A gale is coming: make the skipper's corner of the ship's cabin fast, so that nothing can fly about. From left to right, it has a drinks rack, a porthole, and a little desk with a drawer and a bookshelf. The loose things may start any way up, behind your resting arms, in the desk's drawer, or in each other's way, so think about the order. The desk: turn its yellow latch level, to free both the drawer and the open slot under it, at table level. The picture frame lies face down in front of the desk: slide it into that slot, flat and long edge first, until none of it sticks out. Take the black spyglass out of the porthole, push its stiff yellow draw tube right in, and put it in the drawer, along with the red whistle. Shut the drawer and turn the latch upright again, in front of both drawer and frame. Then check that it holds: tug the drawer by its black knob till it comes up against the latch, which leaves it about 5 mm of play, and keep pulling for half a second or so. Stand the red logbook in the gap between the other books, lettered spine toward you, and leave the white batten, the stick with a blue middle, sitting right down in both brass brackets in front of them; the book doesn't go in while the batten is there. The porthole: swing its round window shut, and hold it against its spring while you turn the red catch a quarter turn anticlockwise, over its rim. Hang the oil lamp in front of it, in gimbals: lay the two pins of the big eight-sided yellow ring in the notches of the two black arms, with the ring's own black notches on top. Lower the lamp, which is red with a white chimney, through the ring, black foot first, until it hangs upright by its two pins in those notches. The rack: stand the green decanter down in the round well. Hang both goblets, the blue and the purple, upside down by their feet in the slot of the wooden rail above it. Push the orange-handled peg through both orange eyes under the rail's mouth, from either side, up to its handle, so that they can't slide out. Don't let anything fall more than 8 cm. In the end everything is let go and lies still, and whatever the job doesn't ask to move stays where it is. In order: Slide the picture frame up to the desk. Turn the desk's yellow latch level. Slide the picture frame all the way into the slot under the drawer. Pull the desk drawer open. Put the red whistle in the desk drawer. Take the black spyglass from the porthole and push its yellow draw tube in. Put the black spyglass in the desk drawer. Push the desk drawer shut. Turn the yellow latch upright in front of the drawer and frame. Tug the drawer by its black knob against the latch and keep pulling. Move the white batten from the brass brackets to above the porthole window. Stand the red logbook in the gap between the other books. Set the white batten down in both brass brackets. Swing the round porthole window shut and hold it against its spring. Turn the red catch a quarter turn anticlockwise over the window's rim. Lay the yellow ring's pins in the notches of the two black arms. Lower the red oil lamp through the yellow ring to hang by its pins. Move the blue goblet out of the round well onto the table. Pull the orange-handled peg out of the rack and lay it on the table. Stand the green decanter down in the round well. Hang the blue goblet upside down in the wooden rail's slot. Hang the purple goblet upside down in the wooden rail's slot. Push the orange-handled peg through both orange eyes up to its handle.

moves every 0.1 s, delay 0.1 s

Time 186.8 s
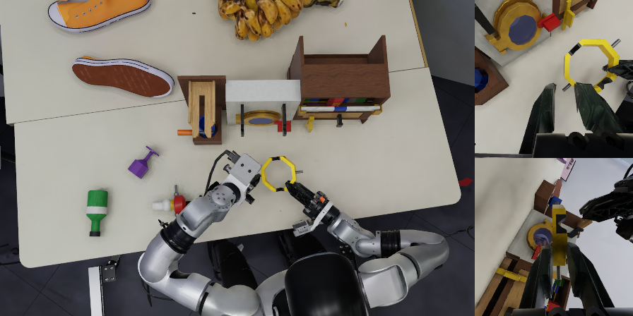C579 R535751283422508562468410472015e610732244 L509741288549569554577496436024e463713233

R496489501500500502490 L471497498509496501500
R492479502499499505490 L467498498511495500500
R491476503498499506490 L467499497511494500500
R491472506496500508490 L470493497512495498500e497486464
R491467509495501510490 L470491495512494496500e501477465
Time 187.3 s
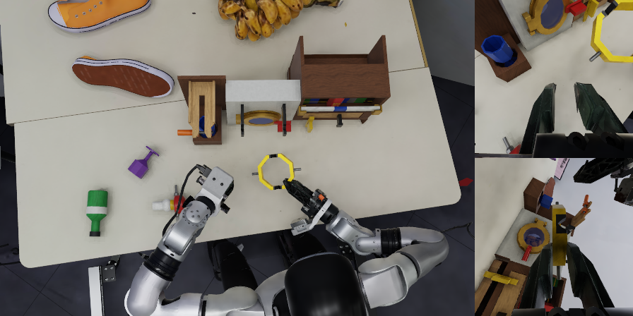C579 R532744283421504562473408472015e609731246 L494743284542564564583502444024e459707217

R491465511494501511490 L469490494512494496500
R491467515493502511490 L473484499513495494500
R491468520492502511490 L476481501513495492500
R492471521492503511490 L480481504512495491500
R494479527491504510490 L485488503508495493500
